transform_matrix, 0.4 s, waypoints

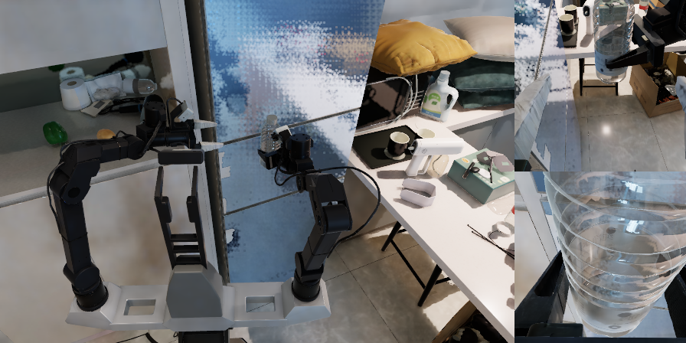R 323 -227 370, 85 47 -23, 49 -87 0, 62. L 285 -61 460, 24 -96 -15, -97 -24 -1, 101. Camera -597 -147 1118, 73 -3 -68, -5 -100 0
right matrix: 0.200 0.486 0.851 0.323 0.106 -0.874 0.474 -0.227 0.974 -0.004 -0.227 0.370; gripper: 0.062
left matrix: 0.030 -0.971 0.237 0.285 -0.150 -0.239 -0.959 -0.061 0.988 -0.006 -0.153 0.460; gripper: 0.101

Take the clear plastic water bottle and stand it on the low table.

right matrix: 0.216 0.289 0.933 0.325 0.059 -0.957 0.283 -0.294 0.974 -0.006 -0.224 0.356; gripper: 0.021
left matrix: 0.041 -0.970 0.239 0.284 -0.159 -0.242 -0.957 -0.051 0.986 0.001 -0.164 0.457
